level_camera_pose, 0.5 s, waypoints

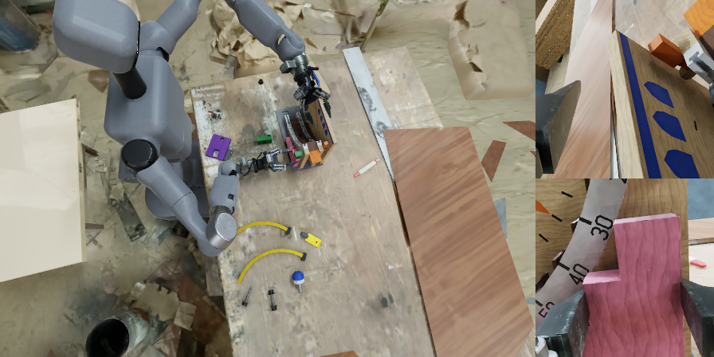R 127 994 375, 97 1 24, 24 0 -97, 56. L 214 827 460, 42 31 -86, -62 78 -2, 79. Camera 1088, 1 96 26, 100 -1 0
R532748344597501524524500403056 L553707365542531414438578498079

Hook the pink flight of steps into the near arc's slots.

R533749344597501525525500403015 L553707365542531414438578498080
